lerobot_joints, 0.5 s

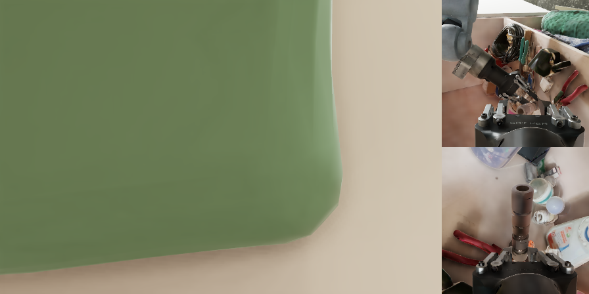R joints -57 78 2 114 -56 -25 -57, 455 46 112, 56 49 -67, 81 -13 57, 26. L joints -12 6 82 -126 51 -17 -16, 324 142 220, 43 -79 -43, -4 46 -89, 49. Camera 428 245 1142, -1 -24 -97, -100 4 0
{"right_j1.pos": -56.6, "right_j2.pos": 78.2, "right_j3.pos": 1.6, "right_j4.pos": 114.3, "right_j5.pos": -56.0, "right_j6.pos": -25.4, "right_j7.pos": -56.5, "right_grip.pos": 25, "left_j1.pos": -12.4, "left_j2.pos": 6.3, "left_j3.pos": 81.6, "left_j4.pos": -126.2, "left_j5.pos": 51.0, "left_j6.pos": -16.7, "left_j7.pos": -15.5, "left_grip.pos": 47}

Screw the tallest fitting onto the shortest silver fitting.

{"right_j1.pos": -51.1, "right_j2.pos": 80.6, "right_j3.pos": 1.6, "right_j4.pos": 104.2, "right_j5.pos": -41.2, "right_j6.pos": -24.7, "right_j7.pos": -59.2, "right_grip.pos": 0, "left_j1.pos": -12.5, "left_j2.pos": 6.3, "left_j3.pos": 81.5, "left_j4.pos": -126.0, "left_j5.pos": 51.1, "left_j6.pos": -16.8, "left_j7.pos": -15.7, "left_grip.pos": 48}
